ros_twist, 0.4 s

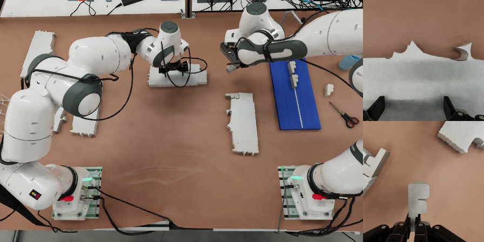R 553 -245 103, 0 -2 -100, 84 54 -1, 10. L 550 77 28, 1 0 -100, 4 -100 0, 88. Camera -64 18 1047, 33 2 -94, -1 -100 -2

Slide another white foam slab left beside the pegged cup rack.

right_twist: {linear: {x: -0.091, y: -0.175, z: 0.001}, angular: {x: 0.00, y: 0.00, z: -1.23}}
right_gripper: {position: 0.000}
left_twist: {linear: {x: -0.001, y: 0.000, z: -0.021}, angular: {x: 0.00, y: 0.00, z: 0.00}}
left_gripper: {position: 0.088}
